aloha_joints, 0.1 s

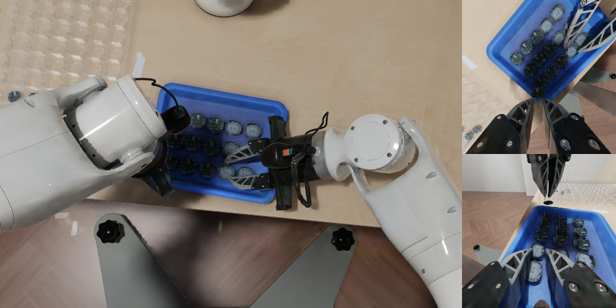R joints -51 -64 34 -59 16 -5 66, 423 3 17, -10 81 -58, 99 12 0, 27. L joints -9 -57 38 -90 -97 54 -2, 428 133 68, 2 -4 -100, -80 -60 1, 8. Camera 296 19 869, 18 -1 -98, 5 -100 2
[-0.158, -0.999, 0.660, -1.578, -1.691, 0.938, -0.029, 0.10, -0.881, -1.112, 0.601, -1.022, 0.277, -0.087, 1.147, 0.32]

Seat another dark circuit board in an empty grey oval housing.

[-0.097, -1.031, 0.569, -1.596, -2.282, 0.854, 0.523, 0.05, -0.881, -1.112, 0.601, -1.022, 0.277, -0.087, 1.147, 0.25]
